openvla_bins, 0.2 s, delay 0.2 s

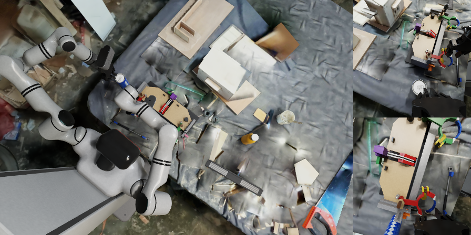R -226 -51 1195, -13 10 99, -35 93 -14, 31. L -313 -209 1169, 30 24 92, -30 94 -15, 13. Camera 1321, 0 -17 -98

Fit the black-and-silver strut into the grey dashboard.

128 127 128 128 128 128 124 128 128 128 128 128 128 52
